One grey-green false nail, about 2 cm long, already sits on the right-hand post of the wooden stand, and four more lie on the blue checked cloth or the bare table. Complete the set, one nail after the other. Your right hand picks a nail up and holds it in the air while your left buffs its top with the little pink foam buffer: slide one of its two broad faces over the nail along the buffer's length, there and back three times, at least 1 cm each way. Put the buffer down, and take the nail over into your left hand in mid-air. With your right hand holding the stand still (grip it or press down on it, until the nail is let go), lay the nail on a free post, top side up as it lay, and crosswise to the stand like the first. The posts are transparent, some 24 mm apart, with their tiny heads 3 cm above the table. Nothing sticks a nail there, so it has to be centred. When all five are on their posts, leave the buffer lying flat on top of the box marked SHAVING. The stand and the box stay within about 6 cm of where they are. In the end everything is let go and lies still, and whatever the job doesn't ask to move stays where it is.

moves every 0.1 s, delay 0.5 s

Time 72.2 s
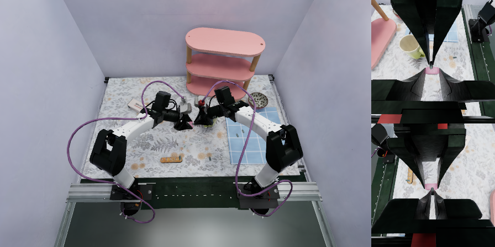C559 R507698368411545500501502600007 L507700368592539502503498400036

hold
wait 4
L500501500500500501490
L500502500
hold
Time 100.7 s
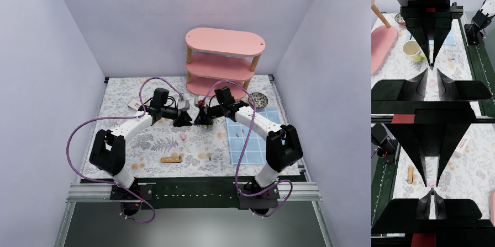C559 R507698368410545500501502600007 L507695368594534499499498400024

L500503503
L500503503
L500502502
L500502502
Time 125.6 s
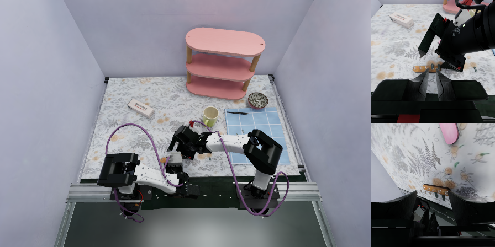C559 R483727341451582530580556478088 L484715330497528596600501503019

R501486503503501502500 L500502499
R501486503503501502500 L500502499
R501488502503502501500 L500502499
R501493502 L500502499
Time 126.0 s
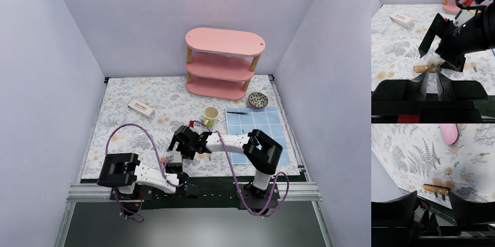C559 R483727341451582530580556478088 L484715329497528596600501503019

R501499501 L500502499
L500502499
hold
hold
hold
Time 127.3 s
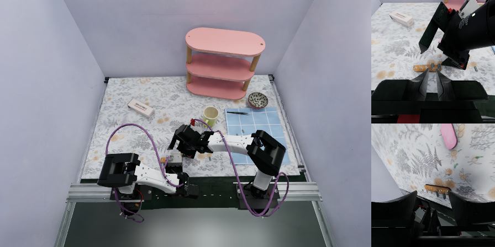C559 R484725343452581535580556479088 L484716329496529596600501503019

R500469505506502506500 L498494503
R499469503505501507500 L495488506
R506480504503501505500 L495483511500502499500
R514491505 L494480516500503498500
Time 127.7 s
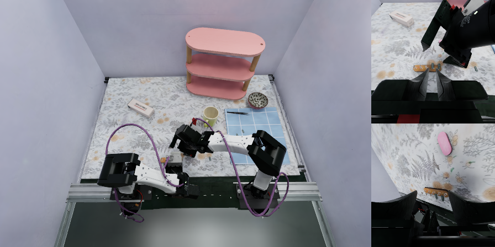C559 R486724345456580540581555478088 L484716329496529596600501503019

R528501509502500498494 L494484517501505499500
R539506511503499495494 L496491516502506502500
R534505509503497495495 L500496511502506503500
R535504507505495493482 L502498511503506503500
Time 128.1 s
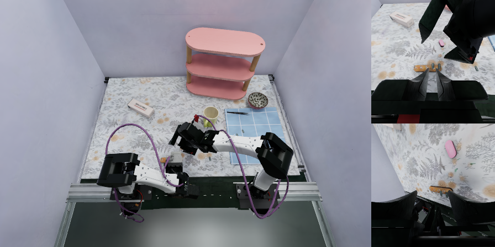C559 R486715346452575545577561480088 L484715329497529596600502502019

R536504507507493491482 L502498511503506501500
R539507507507493489487 L501498511502506500500
R544508508509493487482 L503496511502507499508
R545508510511492486483 L505496511501508498508
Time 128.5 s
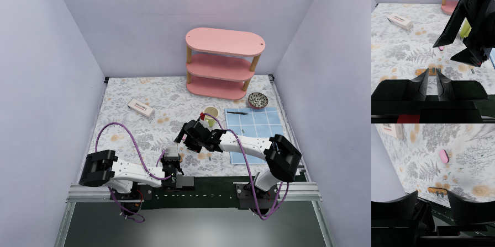C559 R494714349454575548577560480083 L482711333501531595600500499019

R540508508510493486487 L505498510501507499506
R542508510512493485484 L506499513500509498506
R543507512513493484484 L509499514500511498505
R537508510511494486489 L508500513500511498500
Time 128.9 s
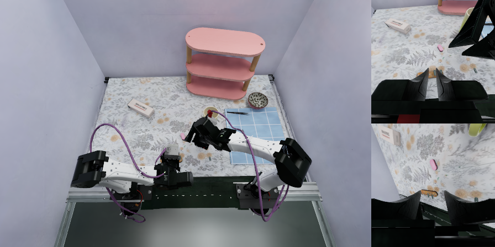C559 R506714353459574553583555487061 L482710336507530595600503492020

R538506513513494487492 L512497515500515497508
R538505514515494487493 L515497517500519496508
R532506512513494489494 L513498516500518496506
R534503515515495489500 L516496516501521496508
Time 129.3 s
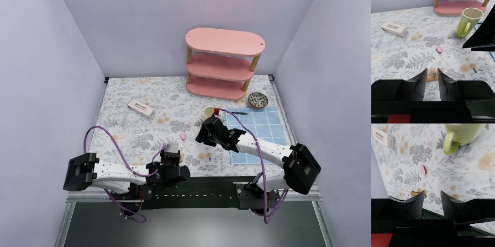C559 R517715355464574557588547496039 L482711338512531594599504486029

R533501517517494489500 L521495515501524495507
R527501515515495491500 L518495513502521495506
R532501516516495491500 L518495513502523495508
R532499518517493491500 L521493512503525494507
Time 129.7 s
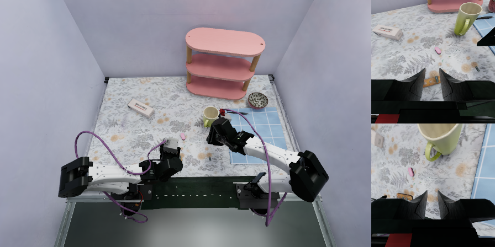C559 R530717356471572563594535504027 L482713343521534592597505476038

R527500516515494493500 L518492511503521493505
R529500516515493493500 L519493511503523494506
R526499517516491493500 L521495510503525494506
R521500515514491495500 L518494509503522494500
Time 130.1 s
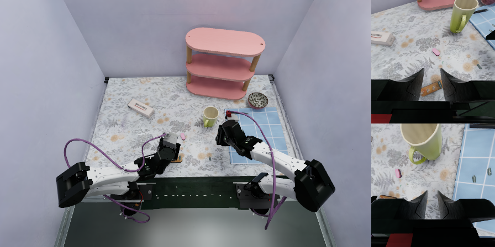C559 R541719359476568570597524510027 L483715348534537586592505462047

R524500515514491495500 L519493512504525494500
R522499516515490495500 L522490513505528493500
R521500515515490496500 L523491519505531493500
R520500514514491497500 L526487521507533492500
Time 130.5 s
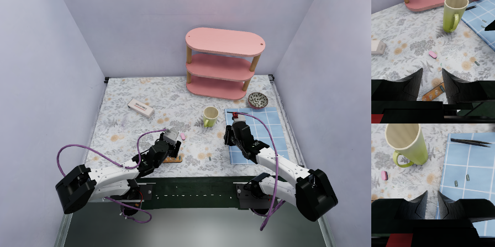C559 R553720362481561577598513514027 L485716353547539579585503448056

R510498513512490498500 L531480523509535490500
R504497513510490500500 L531478524511536490500
R499499511508491500500 L528481522511533491500
R497501508506493501500 L524484518511529492500
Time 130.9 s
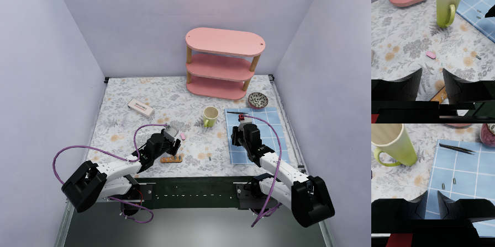C559 R564723364483555582598505517027 L485722356559544567575500434058

R495501506505494501500 L520486513510525492500
R495500505504495501500 L515485508510519493500
R495500505504495501500 L512487507509514493500
R496501504503496502500 L510489505508509494500
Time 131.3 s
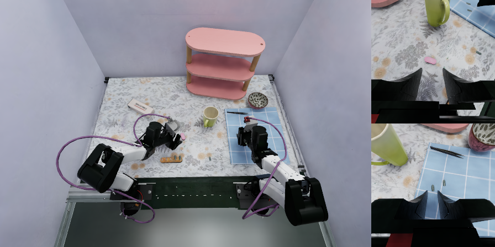C559 R571725367482549585598500520027 L490725365576545547554494416058

R496503503502496502500 L508491506508507494500
R496503502502497502500 L507490508508505494500
R495503502502497502500 L506489509509504494500
R495502502502497501500 L506490509509504494500
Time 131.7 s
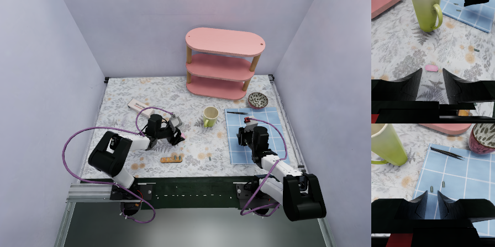C559 R571726368481548586598500522027 L493726368584542535541494409058

R495502503502497501500 L505489508508503494500
R495501503502497501500 L505487507508503495500
R496500503502497501500 L504485506508503495500
R496500502502497501500 L504485506508503495500
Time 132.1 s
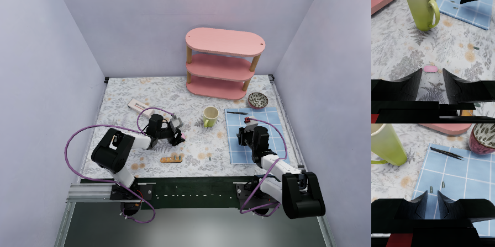C559 R572726368480548586597500523027 L494729368585542531537494407058

R496500502502497502500 L504485505507503495500
R496500502502497502500 L504485505507503495500
R495500502502497502500 L504485505507503495500
R495500502502497502500 L504485505507503495500
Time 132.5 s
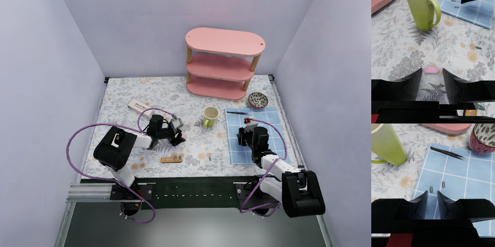C559 R572727368480548586597500523027 L495730368585542531537494407058

R495501502502497502500 L504485505507503495500
R495501502502497501500 L503485505507503495500
R495501501502497501500 L504485505507503495500
R495500501501497501500 L503487505506503495500
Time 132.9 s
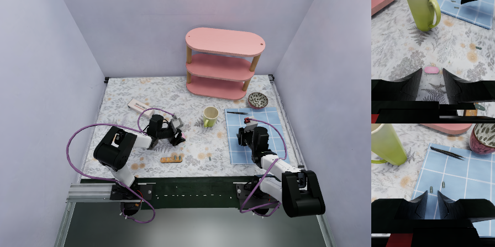C559 R572727368480547586597500523027 L495730368585541532537495407058

R497500502502498501500 L503488504506503496500
R497500502502498501500 L502489504505502496500
R497500502502498502500 L502489504505502496500
R497500502502498502500 L502489504505502496500
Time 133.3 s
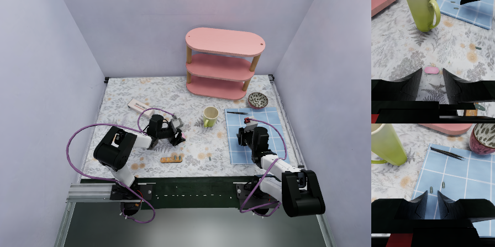C559 R571727368480547586597500523027 L495729369586540532536495407058

R496500502502498501500 L502490503505502497500
R495500502501497501500 L502490503505502497500
R496500502501497501500 L502490503505502497500
R496500502501498502500 L502490503504502497500
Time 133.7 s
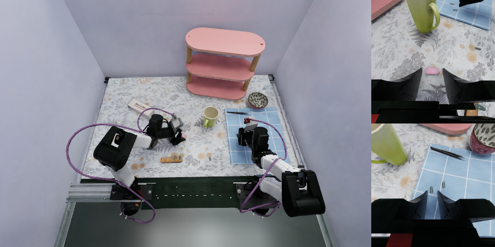C559 R571727368480547586597500523027 L495729369586540531536496407058

R496500502501498501500 L502490503504502497500
R496500502501497502500 L502490503504502497500
R497500502501498502500 L502491503504502497500
R497500502501498502500 L502490503504502497500
R495500502501497501500 L502491503504502497500
R495500501501497501500 L502491503504501497500
R496503502501497502500 L501494503504501497500
R497505502501497502500 L501497503504502497500
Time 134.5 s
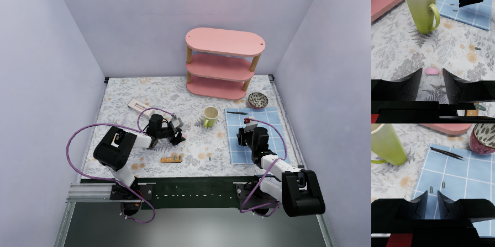C559 R571727368480547586597499523027 L495729369586539531536496407058

R497505502501497501500 L501498503504502497500
R496506502502497501500 L500502501503502498500
R495505503503496501500 L500503500503502498500
R496505503503496502500 L499503500503502498500
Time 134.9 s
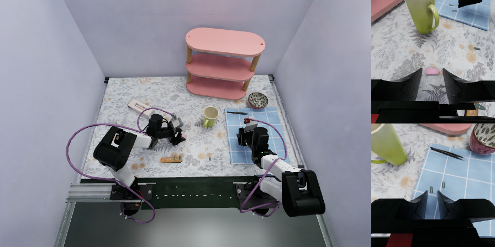C559 R571727368480547586597500523027 L495728369587539531535496406058

R496505503503496502500 L499505499503502498500
R496502504503496502500 L498505498502502498500
R495502504503496502500 L498505497502502498500
R495502504503496501500 L498505496502502499500
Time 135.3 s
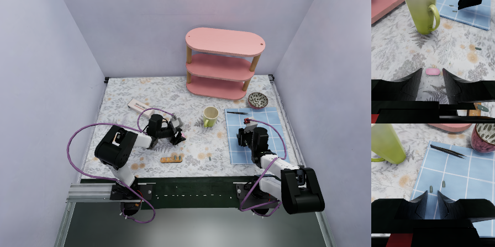C559 R572729368480548585597500523027 L496729370587538531534497406058

R495502503503497501500 L498505496
R495502502503497501500 L499505496
R495501502503497502500 L499504497
R497501502503497502500 L499503496
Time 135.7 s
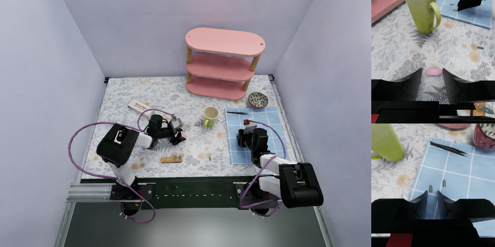C559 R572731368479548585597500524027 L496730370588537531534498406058

R496501501502497502500 L499502496
R495501500501497501500 L499501496
R495501500501497501500 L499501496
R496502500501497501500 L499501496
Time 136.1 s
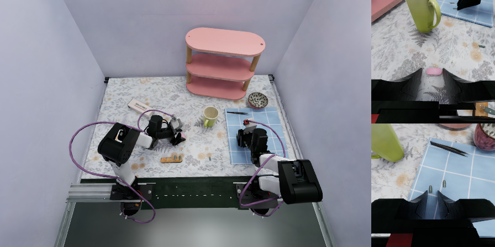C559 R572732369479547586597500524027 L495732370588537531533498406058

R497501500 L499501495
R497501500501497501500 L499501496
R496501500501497501500 L499501497
R495501500501497501500 L499500498
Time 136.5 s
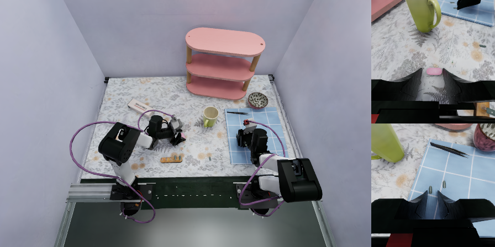C559 R572732369479547586597500524027 L495732370588537531533499406058

R495502500501497501500 L499501498
R496501500501497501500 L499501498
R497502500 L499501498
R497501500501498501500 L499500498
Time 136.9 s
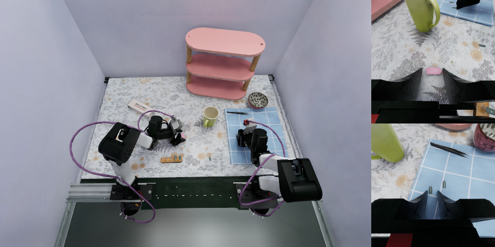C559 R572732369479547586597500524027 L495732370588537530533499406058

R496502500501497501500 L499500498
R496502500501497501500 L499500498
R496502500501498501500 L499500498
R496501500501497501500 L499500498
R496502500501497501500 L499500498
R497502500
R496501500501497502500
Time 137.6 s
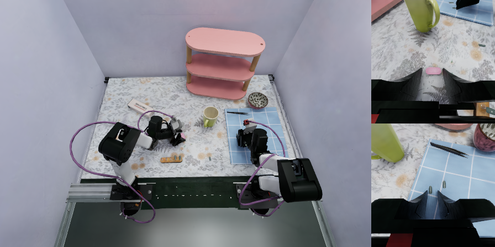C559 R572732369479547586597500524027 L495732370588536530533499406058

R496501500501497502500
R495502500501497502500
R495501500501497501500
R495502500501497501500
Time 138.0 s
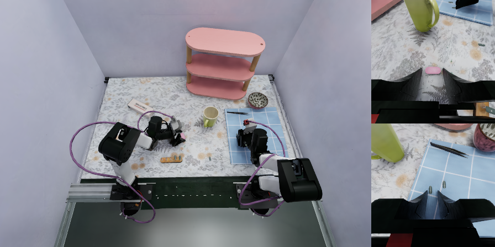C559 R572732369479547586597499524027 L495733369588536530533499405058

R496501500501497501500
R497502500
R498497500500499501500
R499493500500499500500
R500493500 L500500501
R500490502
R498490503
R498488504
R498484507
R498483507
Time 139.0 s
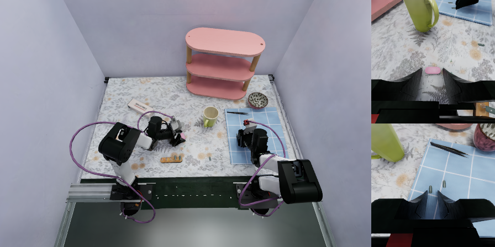C559 R572731368479547586597499524027 L495732369588536530532499405058

R498487507
R498491506
R498493506
R498493506
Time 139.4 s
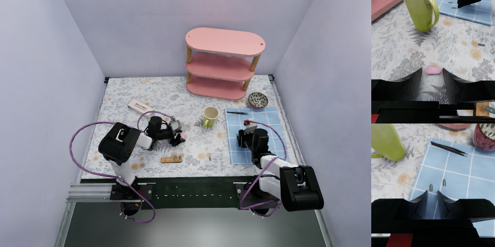C559 R572729367479548585597499524027 L495732369588536530532499405058

R498492507
R498491508503499501500
R497490508503499501500
R498490508503499501500
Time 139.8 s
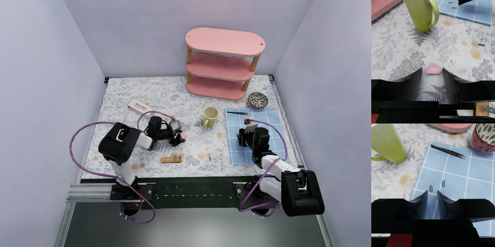C559 R572728367479548585597500525027 L495732369588536530532499405058

R498490508503499501500
R498490509503499501500
R497490509503499501500
R498490509504499501500
R498490509504499501500
R498490509503499501500
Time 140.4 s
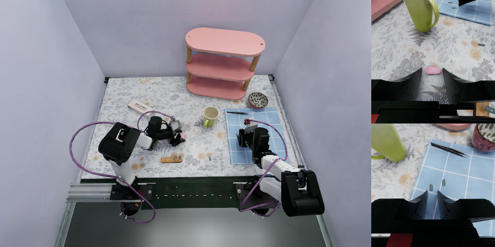C559 R572729367479549584597500524027 L495732369588536530532499405058

R498490509503499501500
R498490509503499501500
R498490509504499501500
R497490509504499501500
R498490509504499501500
R498490509504499501500
R498490509503499501500
R498490509504499501500
R498490509504499501500
R498490509504499501500
R498490509503499501500
R498490509504499501500
R497493508504499501500
R496498507503498501500
R496501507503498502500
R496504506503498502500
R496504505503498502500
R496504503503498502500
R496506501503498502500
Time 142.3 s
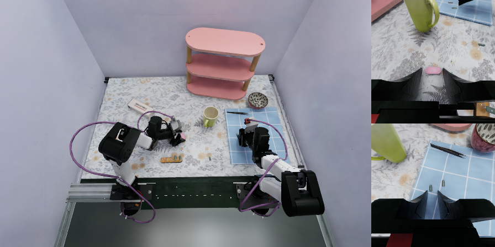C559 R572728367479549585597499524027 L495732369588536530532499405058

R496507500502497502500
R495508499502497502500
R495506500502497502500
R495504500502497502500
